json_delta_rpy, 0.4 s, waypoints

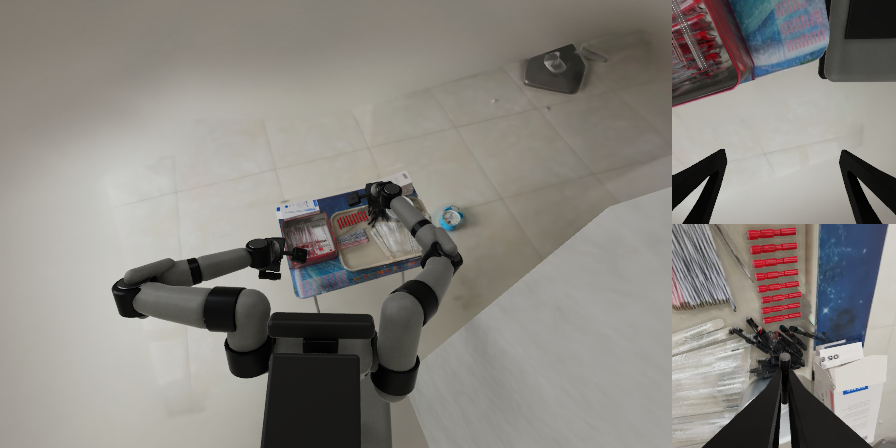R 589 -159 100, 19 6 -98, 95 22 20, 5. L 316 176 147, 5 0 -100, -100 3 -5, 89. Camera -163 -24 1222, 51 0 -86, 2 -100 1

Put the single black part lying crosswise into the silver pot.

{"right": {"position": {"x": 23.4, "y": -105.2, "z": -18.5}, "rotation": {"roll": 1.3, "pitch": -10.1, "yaw": -17.4}, "grip": 0.02}}
